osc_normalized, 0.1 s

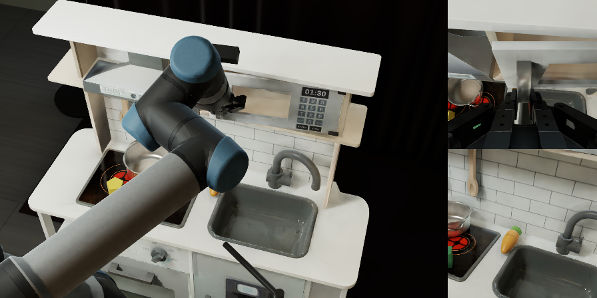R 438 -12 320, 55 5 -84, 9 -100 0, 13. Camera -445 -300 1140, 67 21 -71, 30 -95 0

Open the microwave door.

[-0.062, -0.023, -0.001, -0.001, -0.001, 0.067, 1.00]
